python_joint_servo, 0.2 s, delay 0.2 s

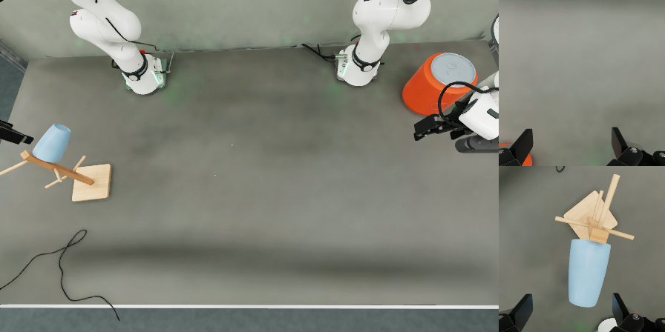R joints -7 -4 -10 -101 2 90 16, 489 -646 425, -10 8 -99, -52 -85 -2, 89. L joints -6 0 2 -94 -1 91 -3, 542 489 440, -5 -2 -100, 0 -100 2, 89. Camera 820 42 1047, -33 -4 -94, 1 100 -5
right.servo_j([-0.126, -0.068, -0.166, -1.763, 0.042, 1.566, 0.280])
right.gripper.move(0.089)
left.servo_j([-0.102, -0.003, 0.040, -1.636, -0.018, 1.580, -0.056])
left.gripper.move(0.089)

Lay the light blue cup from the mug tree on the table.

right.servo_j([-0.140, -0.062, -0.177, -1.813, 0.047, 1.595, 0.365])
